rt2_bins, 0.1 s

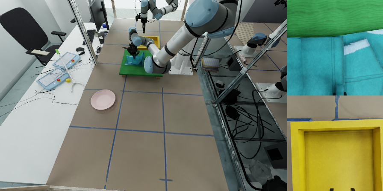R 435 -410 192, 0 -1 -100, 0 -100 1, 30. L 526 -18 105, 1 0 -100, 99 -14 1, 12. Camera 367 1124 995, 2 -57 -82, -100 -5 1

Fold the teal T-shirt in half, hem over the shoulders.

0 128 128 128 128 128 128 168 128 128 128 128 128 128 254
